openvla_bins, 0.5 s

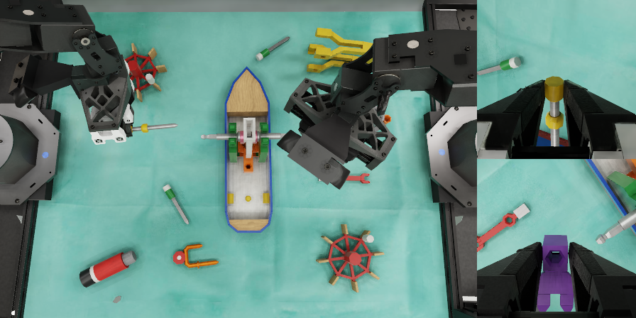R 132 -21 541, -12 38 92, -80 -59 14, 17. L -201 -57 590, -2 51 86, -13 -85 51, 13. Camera 687, -1 -19 -98

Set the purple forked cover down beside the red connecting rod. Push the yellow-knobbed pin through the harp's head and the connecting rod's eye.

123 185 117 128 121 95 9 148 132 113 120 132 137 0
